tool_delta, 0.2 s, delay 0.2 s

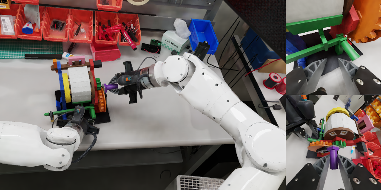R 20 710 557, -68 70 22, -25 -50 83, 19. L -73 837 477, 13 68 72, 99 -2 -16, 30. Camera 858, 15 79 60, 98 -18 0

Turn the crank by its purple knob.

R497500502500500501515 L492498500501497500499
